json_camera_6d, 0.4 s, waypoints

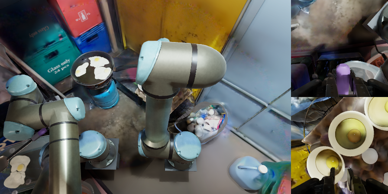R 166 -129 1104, 25 42 87, -97 14 21, 26. L -443 130 781, -16 54 82, 61 71 -35, 25. Camera 1232, -2 -48 -88
{"right": {"position": [0.166, -0.129, 1.104], "rotation": [0.033, 0.894, -0.447, -0.967, 0.142, 0.212], "gripper": 0.026}, "left": {"position": [-0.443, 0.130, 0.781], "rotation": [0.773, -0.448, 0.448, 0.612, 0.711, -0.346], "gripper": 0.025}}

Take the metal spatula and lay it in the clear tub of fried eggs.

{"right": {"position": [0.166, -0.122, 1.115], "rotation": [0.034, 0.894, -0.448, -0.966, 0.143, 0.214], "gripper": 0.026}, "left": {"position": [-0.443, 0.142, 0.795], "rotation": [0.769, -0.492, 0.408, 0.624, 0.716, -0.312], "gripper": 0.000}}
